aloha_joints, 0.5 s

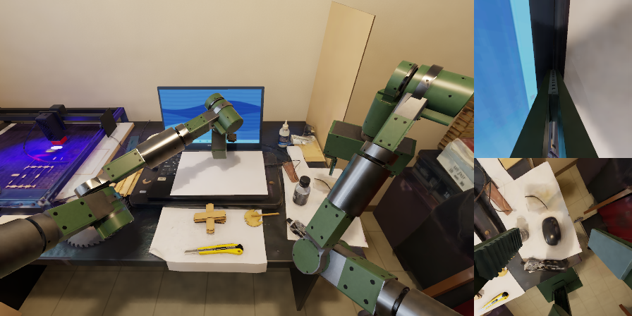R joints 153 -121 -70 -106 -66 131 -15, 545 -290 156, 23 -14 -96, -51 -86 0, 86. L joints -150 -105 146 -56 -17 85 36, 804 54 53, 49 0 -87, -87 0 -49, 0. Torso joints 572. Base. Head 0 40. Camera 137 -1 559, 77 0 -64, -1 -100 0
[-2.612, -1.826, 2.543, -0.977, -0.298, 1.486, 0.628, 0.00, 2.677, -2.118, -1.213, -1.855, -1.158, 2.293, -0.268, 1.00, 0.572, 0.000, 0.000, 0.000, 0.000, 0.697]

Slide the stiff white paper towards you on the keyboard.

[-2.583, -1.840, 2.509, -0.987, -0.245, 1.489, 0.648, 0.00, 2.677, -2.118, -1.213, -1.855, -1.158, 2.293, -0.268, 1.00, 0.572, 0.000, 0.000, 0.001, 0.000, 0.696]
